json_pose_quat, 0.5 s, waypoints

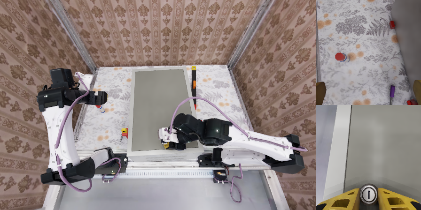R 50 -15 227, -4 68 -74, 100 8 1, 18. L 258 330 306, 58 -8 -81, -13 -99 0, 92. Camera -108 3 845, 50 3 -87, 0 -100 -3
{"right": {"position": [0.050, -0.015, 0.227], "rotation": [0.263, -0.632, -0.685, -0.251], "gripper": 0.018}, "left": {"position": [0.258, 0.330, 0.306], "rotation": [0.020, 0.950, -0.062, 0.306], "gripper": 0.092}}

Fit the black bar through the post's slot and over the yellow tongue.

{"right": {"position": [0.051, -0.023, 0.236], "rotation": [0.242, -0.649, -0.683, -0.231], "gripper": 0.036}, "left": {"position": [0.258, 0.330, 0.305], "rotation": [0.021, 0.950, -0.064, 0.304], "gripper": 0.093}}
